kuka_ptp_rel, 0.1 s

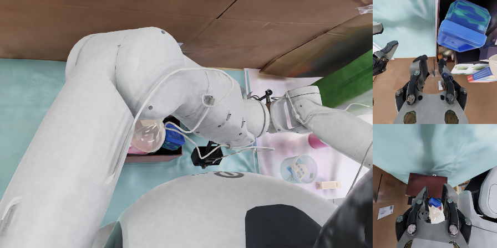R joints -39 -17 3 -101 110 43 -3, 253 -237 101, -7 54 -84, -99 -10 1, 35. L joints -4 -115 37 -73 72 -53 -25, 300 -141 147, 26 0 -97, 0 100 0, 24. Camera 127 209 972, 15 -38 -91, -7 -92 37

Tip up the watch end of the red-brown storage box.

R: PTP_REL {A1 -0.04, A2 -0.08, A3 -0.06, A4 -0.11, A5 0.09, A6 -0.22, A7 -0.26}
R: GRIP(33.9)
L: PTP_REL {A1 0.18, A2 0.04, A3 0.21, A4 0.03, A5 0.17, A6 0.18, A7 0.04}
L: GRIP(23.6)
